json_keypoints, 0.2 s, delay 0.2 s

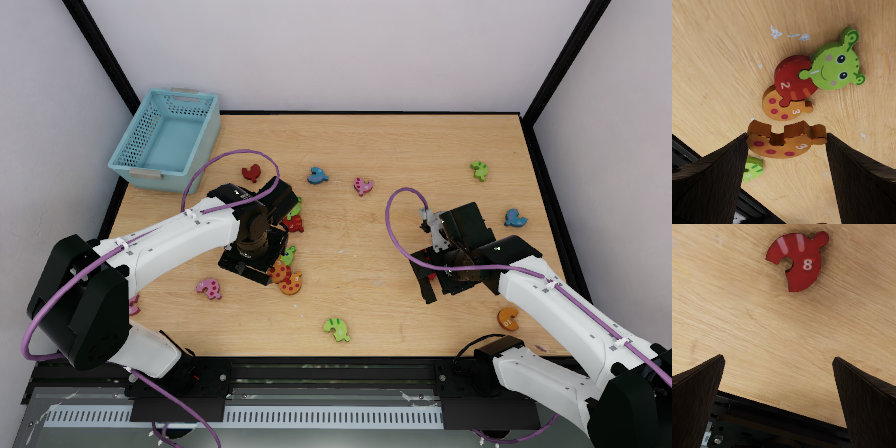R 180 -230 80, 35 15 -93, 38 -92 0, 88. L 216 131 94, 14 11 -98, 93 -36 10, 62. Camera -119 -3 849, 50 0 -86, 0 -100 0
{"right": {"points": [138.9, -247.5, 191.0, 159.6, -179.9, 79.9, 201.1, -280.1, 79.6]}, "left": {"points": [199.1, 117.5, 211.7, 254.6, 116.5, 97.6, 178.2, 145.7, 89.8]}}

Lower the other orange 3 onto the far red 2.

{"right": {"points": [139.0, -247.5, 191.1, 159.5, -179.8, 79.9, 201.1, -280.2, 79.6]}, "left": {"points": [250.3, 59.1, 207.1, 303.9, 77.0, 95.8, 242.9, 108.3, 92.6]}}
